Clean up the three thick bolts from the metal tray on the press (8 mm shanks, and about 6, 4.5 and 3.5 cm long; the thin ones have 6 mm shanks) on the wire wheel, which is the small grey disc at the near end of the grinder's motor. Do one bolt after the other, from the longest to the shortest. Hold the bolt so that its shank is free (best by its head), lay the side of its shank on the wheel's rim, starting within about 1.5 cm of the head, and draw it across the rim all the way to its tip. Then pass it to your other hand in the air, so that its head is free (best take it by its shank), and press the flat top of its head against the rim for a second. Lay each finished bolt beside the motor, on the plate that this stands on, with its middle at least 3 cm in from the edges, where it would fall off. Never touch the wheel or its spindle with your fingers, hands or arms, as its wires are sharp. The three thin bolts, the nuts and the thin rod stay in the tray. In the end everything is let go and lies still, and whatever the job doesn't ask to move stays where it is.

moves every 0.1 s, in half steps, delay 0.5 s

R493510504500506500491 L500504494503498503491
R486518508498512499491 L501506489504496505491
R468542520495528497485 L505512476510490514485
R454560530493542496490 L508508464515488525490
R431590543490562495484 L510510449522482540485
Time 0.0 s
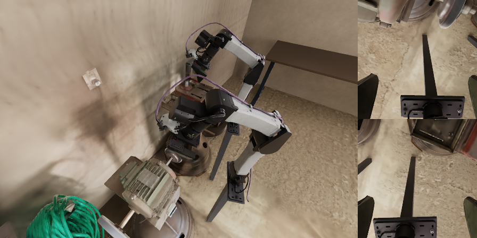C547 R527632461453587512523500597085 L502632335454588510519499598086

R413606552490576495490 L505508444525482549490
R396622559490590495484 L495510445524484554485
R386628566491598496490 L485506448524488554490
R384632569491604496485 L478500460519494551485
R386632568493608496490 L479494469516496547490
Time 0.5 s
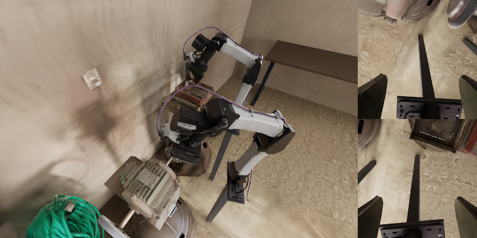C547 R523641465459590515538502592066 L505639328450586509508494600066

R391624569496606499484 L479486485509502539485
R395620570499604502490 L481480491506506534490
R421628564498594501489 L484476501501508525494
R440638559498584499494 L488478503499508519500
R469636553498568499500 L492478509498508515500
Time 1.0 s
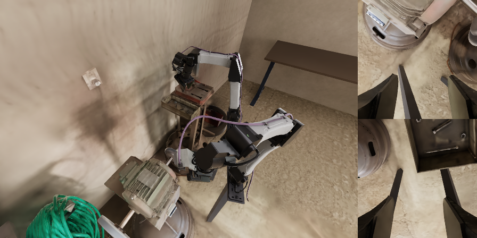C547 R503671476482595524581501558042 L508646315431571509491479597042

R485628550500554500500 L494482508499508513500
R498604542502538501500 L498484507499506511500
R507598533504528499500 L498486507498506509500
R515586523503518495500 L499488504498504507500
R518578518501514496500 L499492502497504505500
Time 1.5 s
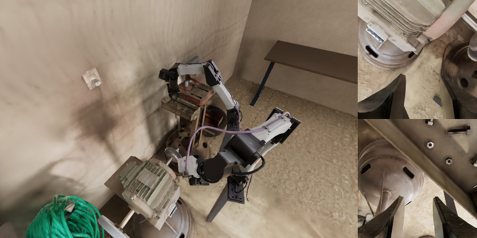C547 R486700485498597526599499510027 L506646313424564510492475597033

R523572514500510492500 L498496501
R526572509499508490500
R522548504498506492500
R518530499498506492500
R517522495498504492500
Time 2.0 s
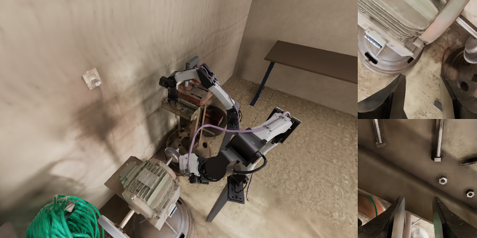C547 R485714491498596528600503495027 L506644314421561512496475597033

R517520495496504493500
R519520494496504493500
R519520494495504491500
R519520493495504491500
R515516494496502493500
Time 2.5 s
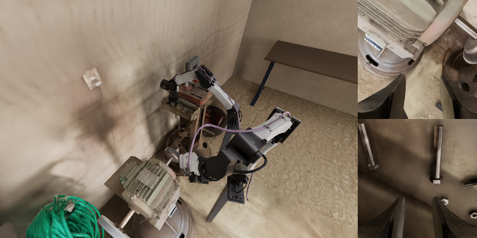C547 R486720493499596528600503493027 L506644314421560512497476597033

R512510492496502495500
R510504491
R508504491
R508502491
R509502493
R509502493
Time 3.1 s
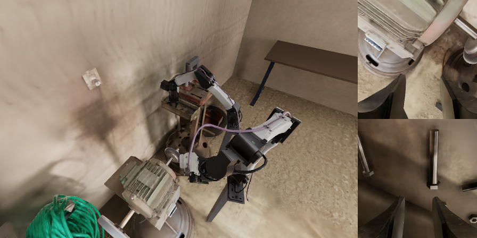C547 R487723494501596528600501491027 L506644314421560512497476597033

R505502496
R503500497
hold
hold
R506506500499496498500
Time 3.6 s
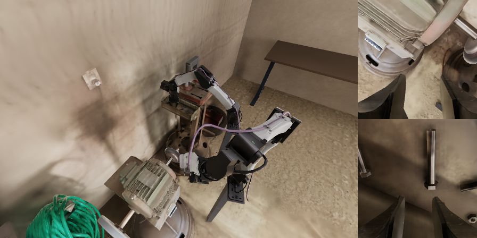C547 R487723493502596528600500490026 L506644314421560512497476597033

R513512502499492498500
R516520504500492500500
R509524504501490502500
R490512509504492507500
R475504515508492512500
R472502518508494512500
R471504517508496512500
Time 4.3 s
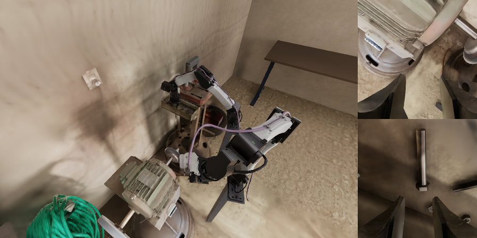C547 R492726492507596525599496491026 L506644314421560512497476597033

R473502516507496510500
R473502516507496510500
R473502516507496510500
R473502516507496510500
R473502514507496510500
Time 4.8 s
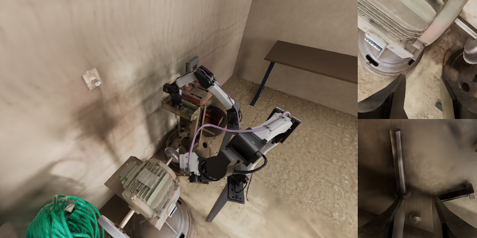C547 R494728492507597524600494492026 L506644314421560512497476597033

R473502514507496510500
R475502514507498510500
R478502510505498509500
R483500507504500507500
R488500503
R494498500
R497498497
R498498499
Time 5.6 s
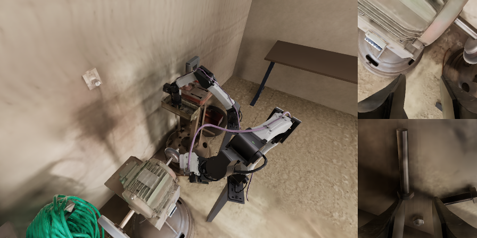C547 R493729493505597526600497494026 L506644314421560512497476597033

R498498499
R498498499
R498498499
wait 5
R495492506
R493486512
R493486512
R493486512
R493490512
R493494512
R496494509
R502496508
R502496508
R502496508
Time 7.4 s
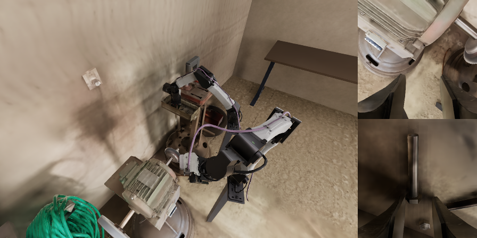C547 R491729494503596527600499494026 L506644314421560512497476597033

R502496508
R502496508
R502496506
R504496505
R505496503
R508498500
R508498498
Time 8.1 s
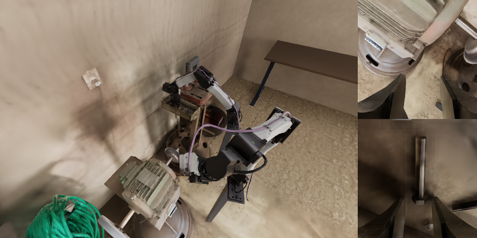C547 R490729495502596527600500494026 L506644314421560512497476597033

R506498498
R508500498
R511500501499504498500
R516500504499510498500
R513500502499508498500
R513500502499508496500
R515500502499506496500
R513500502499506498500
R511500503499506498500
R511500503499506498500
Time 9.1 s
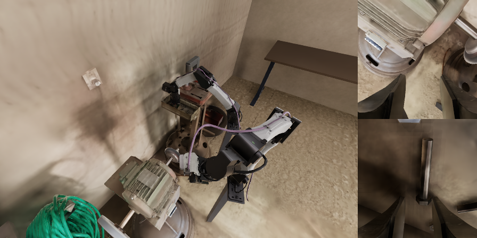C547 R489728495501596527600501493026 L506644314421560512497476597033

R511500503
R509500502
R506500500
R506500498
R504500499
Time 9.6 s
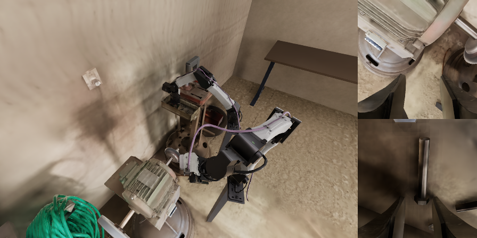C547 R490728495502596527600500492026 L506644314421560512497476597033

hold
hold
hold
hold
hold
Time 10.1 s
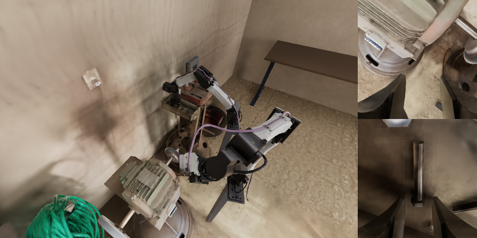C547 R491729495503596526600500490026 L506644314421560512497476597033

hold
R500498500502500499474
R500498500502500499474
R500498500502500499487
R499496502502500499487
R498496501502500499487
R498496501
R496496501
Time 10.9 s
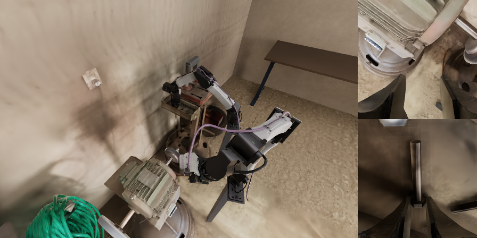C547 R491729495503597526600499490014 L506644314421560512497476597033

R496496501
R496498501
R496498501
R496498501
R496498501
R496496501
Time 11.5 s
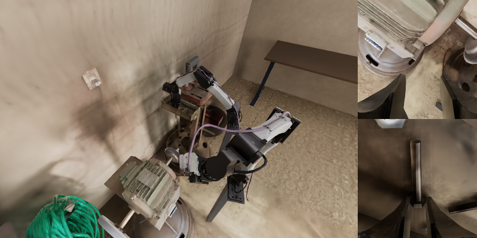C547 R491729495504596527599498490014 L506644314421560512497476597033

R496498501
R496498501
R496498501
R497498503
R499498502
R496486501
R496474501
R496444501
R495414504
R492372502
R492338502502498506490
R483324463500480508490
R482330424498462509490
R478372365496434507490
R464408323494414508490
R466440302493400510490
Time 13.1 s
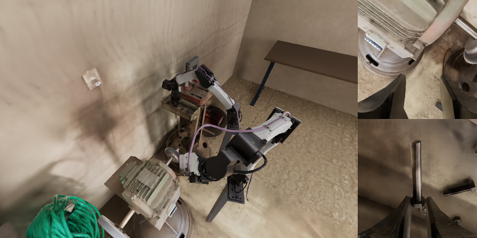C547 R490716496505596526599498490014 L506644314421560512497476597033

R470458303493396512490
R479464312493394519490
R477458317495394526490
R487456317496390530490
R491456311495388535490
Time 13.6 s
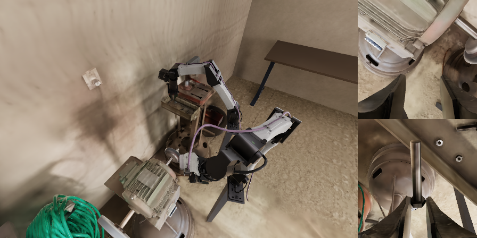C547 R484691473489596527597504525014 L506644314421560512497476597033

R508462310496386537490
R519464313496384538490
R535466317495382541490
R542464319494382543490
R557464323493380548490
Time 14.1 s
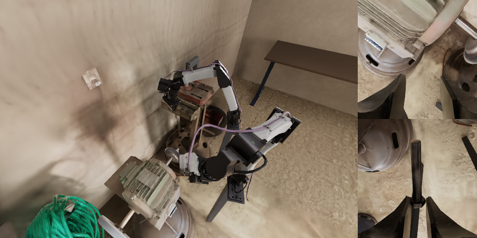C547 R486686436472595511561509578014 L506644314421560512497476597033

R567464327492380550490
R581466333488378553490
R587464338485380556490
R564468338484392552490
R540468335483404549490
